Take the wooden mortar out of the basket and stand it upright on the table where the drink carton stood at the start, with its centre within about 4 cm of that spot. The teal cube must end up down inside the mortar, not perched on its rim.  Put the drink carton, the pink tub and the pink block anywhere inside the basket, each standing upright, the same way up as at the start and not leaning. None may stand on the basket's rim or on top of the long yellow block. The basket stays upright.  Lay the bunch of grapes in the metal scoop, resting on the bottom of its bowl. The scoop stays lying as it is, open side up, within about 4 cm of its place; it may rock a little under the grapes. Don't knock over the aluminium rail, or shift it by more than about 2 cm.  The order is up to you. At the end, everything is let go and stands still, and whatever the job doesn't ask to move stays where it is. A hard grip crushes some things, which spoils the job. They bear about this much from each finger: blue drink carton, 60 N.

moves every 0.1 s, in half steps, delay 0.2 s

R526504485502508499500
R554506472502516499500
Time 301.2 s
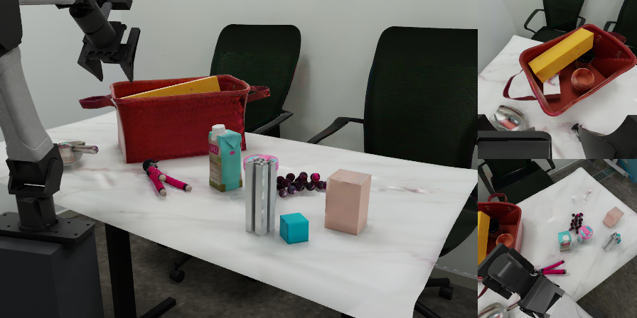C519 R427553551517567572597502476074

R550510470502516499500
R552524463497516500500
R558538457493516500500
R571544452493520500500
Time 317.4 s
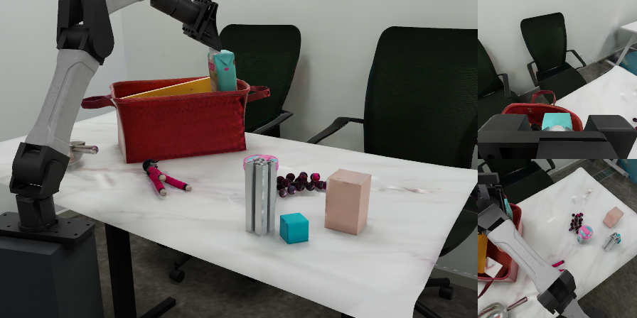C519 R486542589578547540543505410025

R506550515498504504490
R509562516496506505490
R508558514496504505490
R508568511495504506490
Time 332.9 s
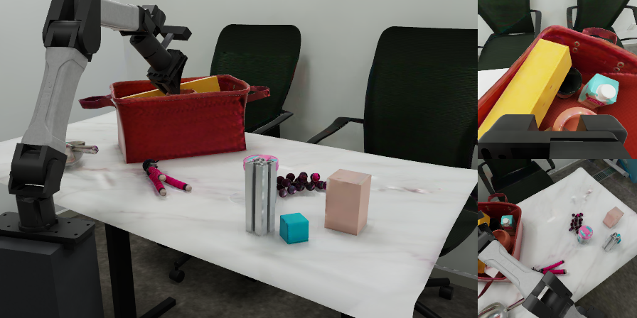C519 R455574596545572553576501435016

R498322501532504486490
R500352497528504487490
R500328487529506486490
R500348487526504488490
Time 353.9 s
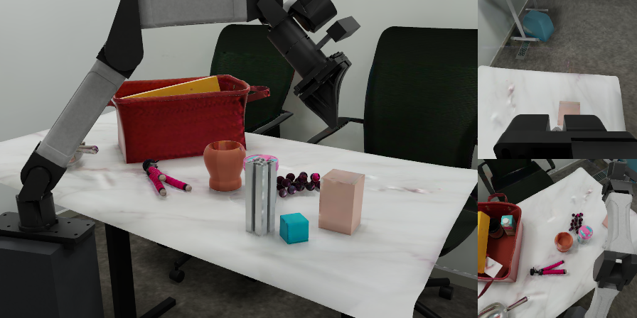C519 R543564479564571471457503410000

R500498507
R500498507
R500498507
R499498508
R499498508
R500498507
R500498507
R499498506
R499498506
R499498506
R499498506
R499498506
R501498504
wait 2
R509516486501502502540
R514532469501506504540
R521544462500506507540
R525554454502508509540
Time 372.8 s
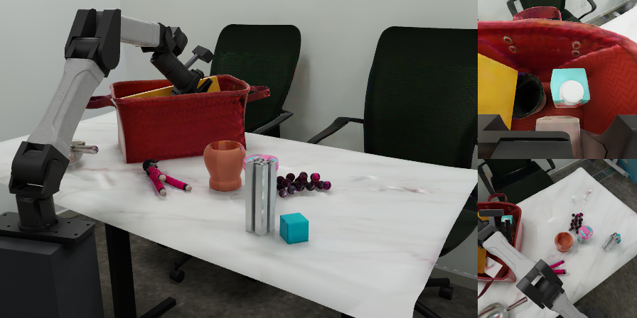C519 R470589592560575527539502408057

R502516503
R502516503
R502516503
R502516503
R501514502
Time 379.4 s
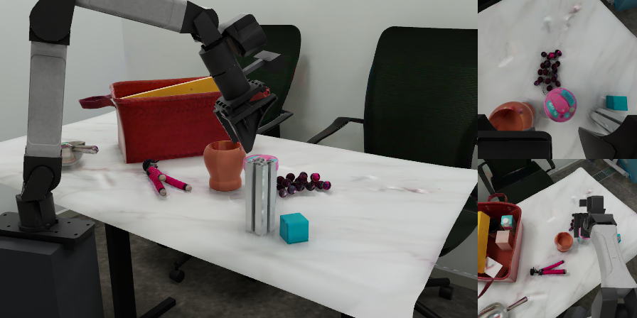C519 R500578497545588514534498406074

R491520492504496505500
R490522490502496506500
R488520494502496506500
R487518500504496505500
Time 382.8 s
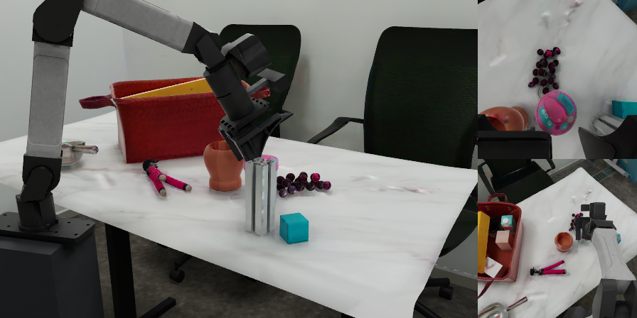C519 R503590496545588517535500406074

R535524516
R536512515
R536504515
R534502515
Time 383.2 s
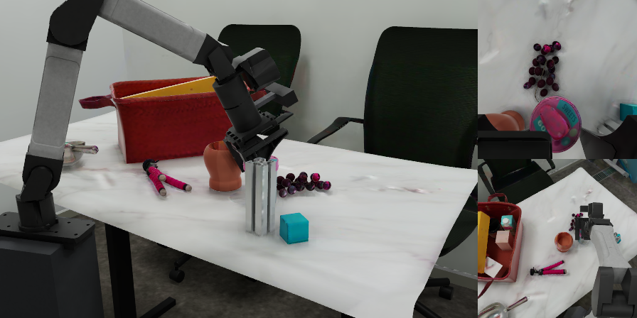C519 R506594497541590516535500406074

R532504513
R530506513
R527506512
R526506511
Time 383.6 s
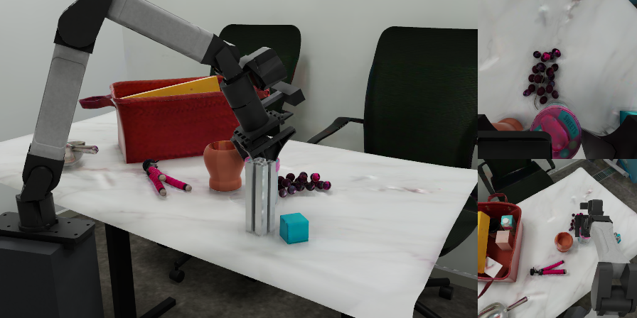C519 R509594498543589517535500406074

R519506508
R515506506
R510508507
R509508506
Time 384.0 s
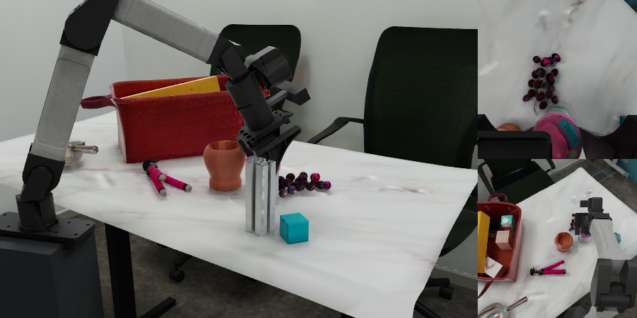C519 R512594498543589517535500407074

R509508506
R509508506
R509508506
R509508506
R508506504
R505502504
R502500503
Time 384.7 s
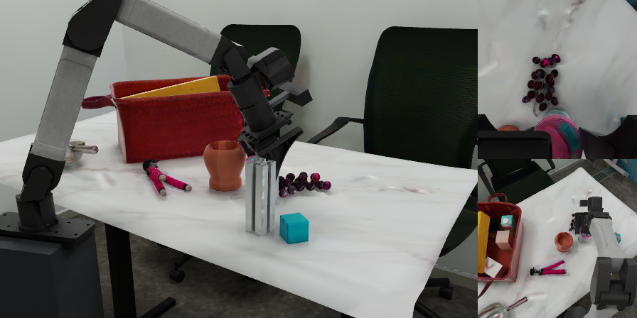C519 R512594499542589516535500407074

R501498504
hold
R501500504
R501500504
R501500504
R501500504
R501500504
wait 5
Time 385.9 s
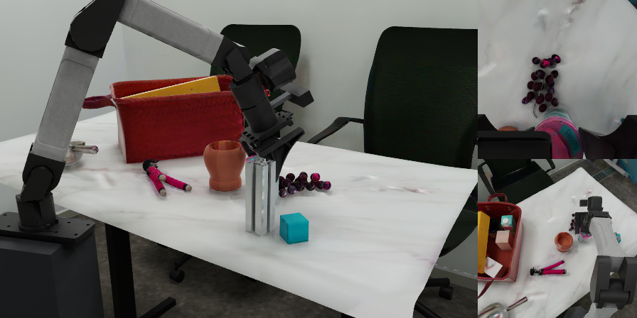C519 R513595499542589516535501406074

hold
hold
hold
R500500500500500500460
R500500500500500500460
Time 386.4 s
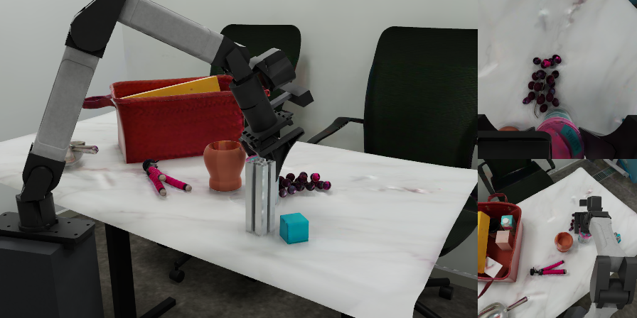C519 R513595499542589517535501406074

R499500498500500500460
R499500498500500500460
R499500498500500500460
R512478503502500493490
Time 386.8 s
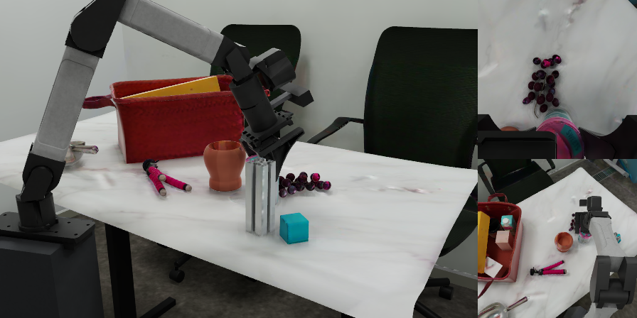C519 R513595499542589517535501406069

R525454506505500486490
R522422506505500486490
R511396504503500488490
R500366510503500488490
R496342515505500484490
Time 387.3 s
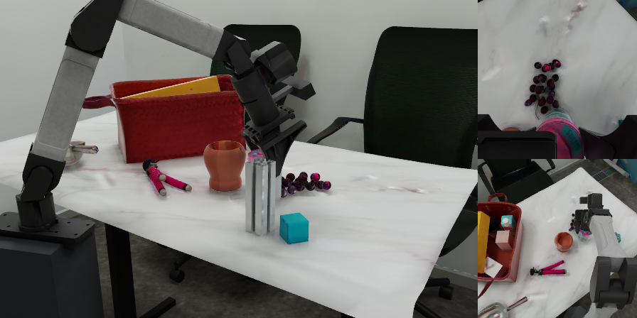C519 R514590500543589517535501406069

R494322532507500480490
R499358526509500478490
R493358530509502478490
R476364538508502484490
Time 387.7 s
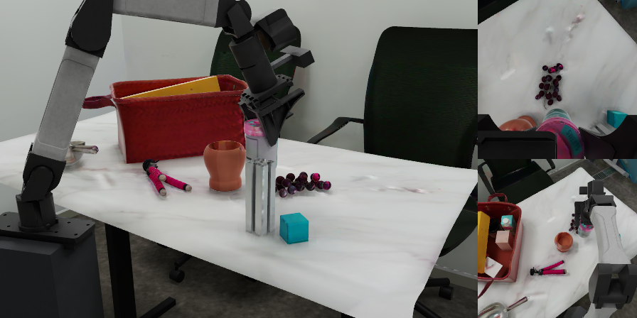C519 R513570504543588517536500407069

R471354554510502483490
R469362576513500480490
R464382585512502483490
R463426580512504489490
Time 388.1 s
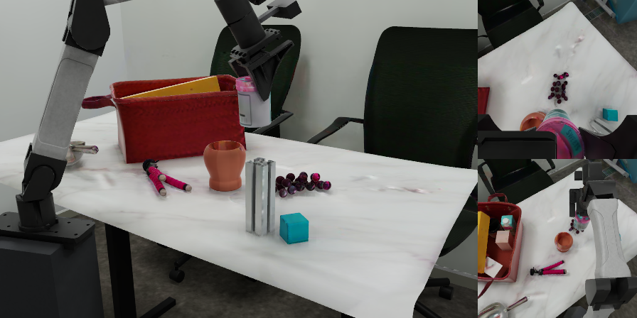C519 R508551510547586520537501407069

R465456574513504490490
R462470563512504493490
R472476539509506496490
R470472543511504494490
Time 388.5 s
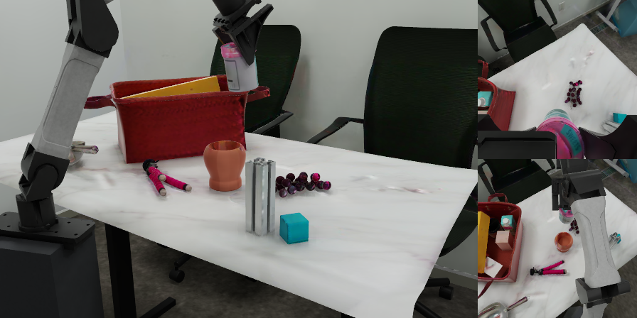C519 R501539525552581526539504408069

R464468549513504490490
R456466561516502491490
R462470546514502492490
R456470538514502495490
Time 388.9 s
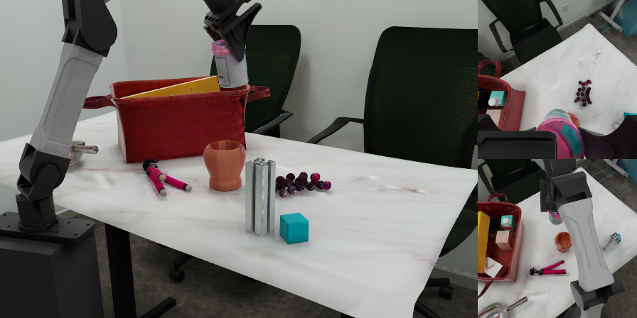C519 R496538534553580529540507408069

R454466539514504495490
R446458551517502492490
R456458538516502491490
R456456538517504492490
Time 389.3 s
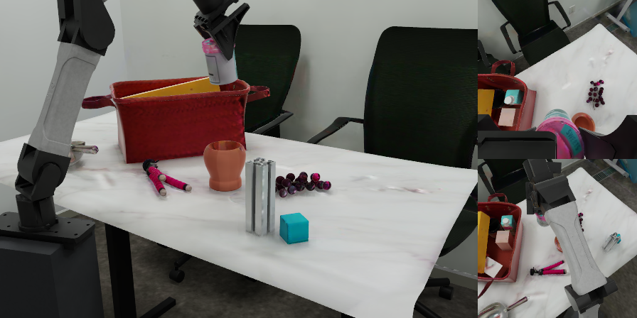C519 R489538544552579532541510409069

R455456536517504492490
R445454546520504493490
R455454536520502493490
R456456538520504493490
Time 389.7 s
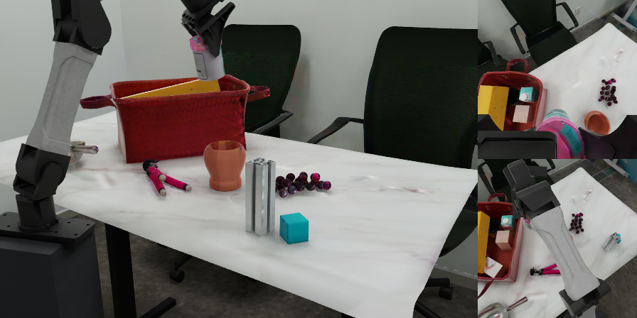C519 R480538555552577536542514410069

R455460536518504494490
R445462546518504494490
R458462537516504495490
R460472540516504495490
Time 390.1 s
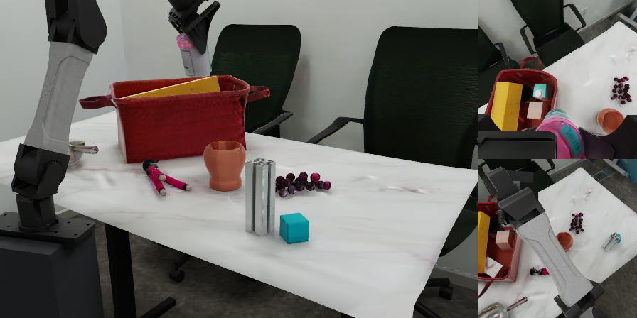C519 R472537563552575540543518412069

R462486543513506498490
R454506552509504498490
R464510542506504501490
R470526540501504502490
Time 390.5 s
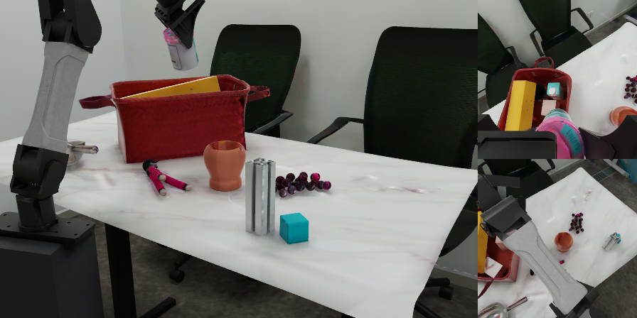C519 R465534570553572545544522413069

R473540538498506501490
R468548541496506501490
R471542534495504504490
R478558527491504504490
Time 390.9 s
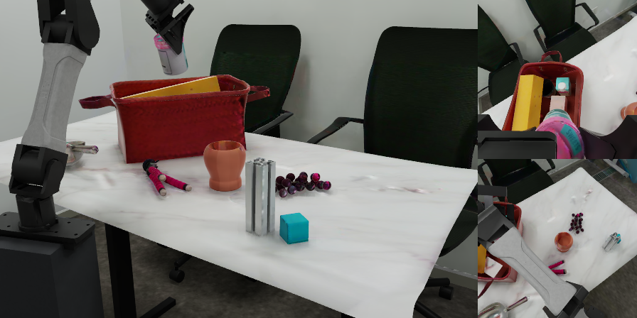C519 R457539578552573545544522413069

R483566520487506502490
R479570518484506502490
R482562516487504502490
R490572513484504505490
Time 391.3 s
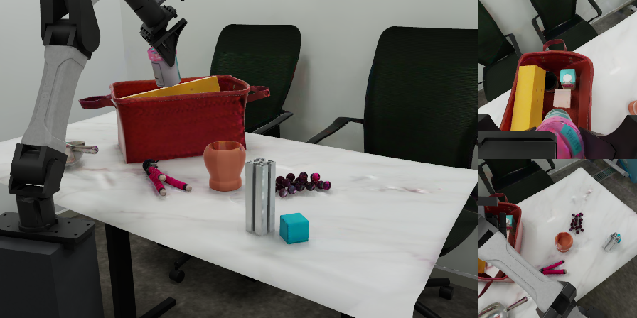C519 R452549583551576540543517411069

R498578507481506504490
R502588506478508504490
R500570507482506503490
R503562508488506504490
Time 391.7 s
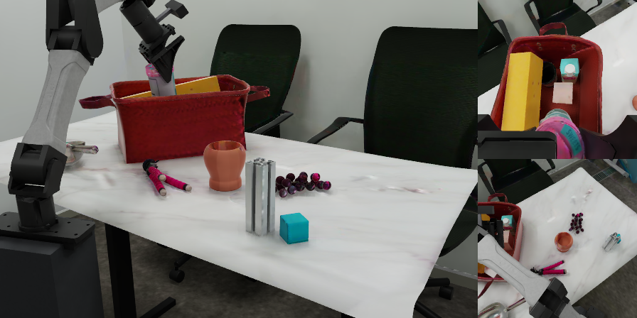C519 R450563585549582530541509409069

R510554507495506504490
R516558505496508505490
R517558500494508505490
R512572493490506507490
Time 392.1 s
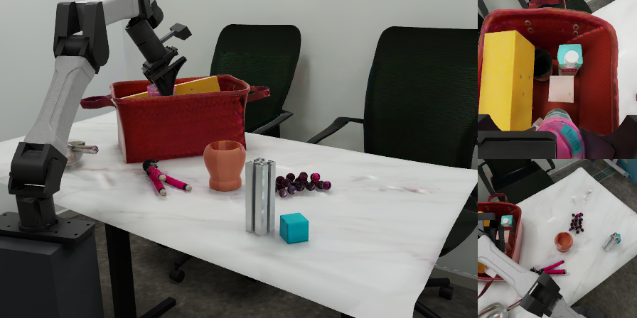C519 R450572587548585524539504408069

R512572493493506508490
R513568490493506508490
R514558489494506509490
R513550490496504508490
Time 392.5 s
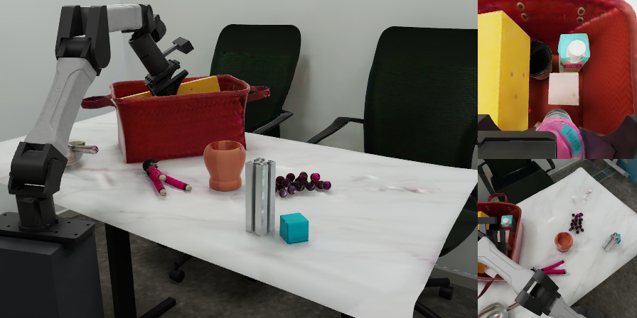C519 R450582588547586521537502407069

R510536490498504507490
R507532490498504507490
R508530491498504507490
R508532491498502507490
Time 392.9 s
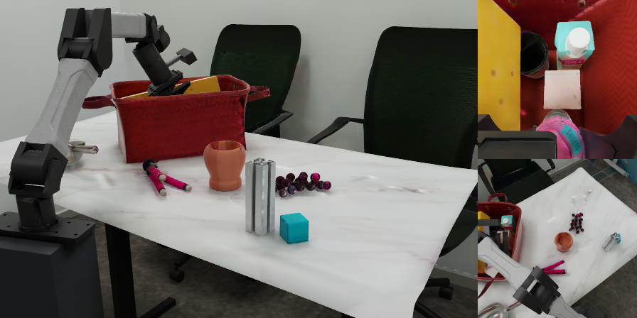C519 R451587587545587519536501407069

R510534490496502505490
R509536488495502506490
R509534488495504506490
R509530488496504505490
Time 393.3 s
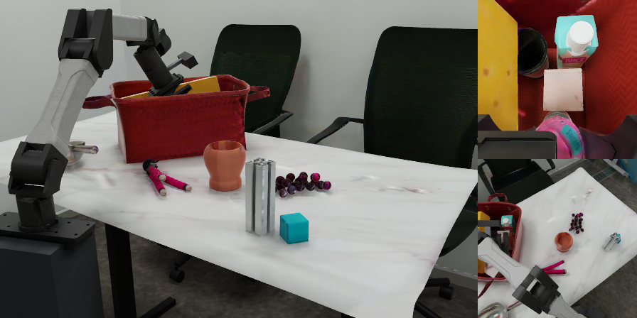C519 R451590588544588518536502407069

R508522491
R508516491
R508514491
R508512491
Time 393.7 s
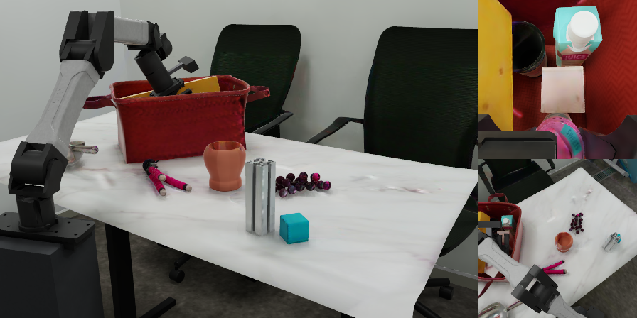C519 R451592587544588517535501406069

R508514491
R508514491
R508512491
R508512491
R508514491
R508512491
R508514491
R508512491
R508512491
R508512491
R508514491
R508512491
R508512491
R505510494
R504510492
R504510492
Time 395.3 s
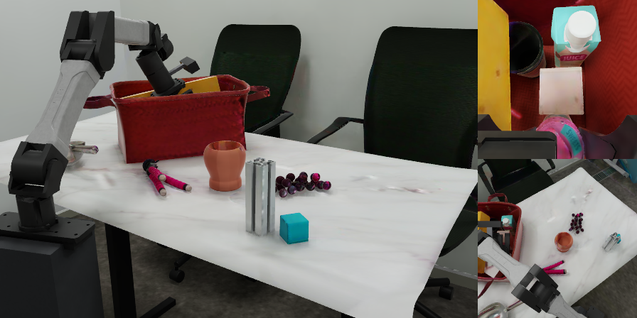C519 R452593587544588517534501406069

R504510492
R504508495
R504508495
R504506495
R504506495
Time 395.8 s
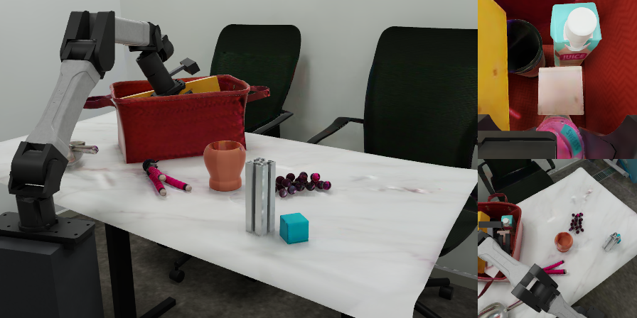C519 R452593587543589516534501406069

R504504495
R502502496
R503502498
R503502498501500502514
R503502498501500502505
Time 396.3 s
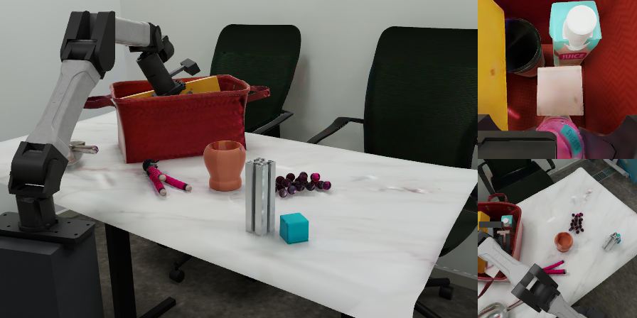C519 R452594587543589516534500406069

R502502496500500503505
R504502495
R502500496
R502500496
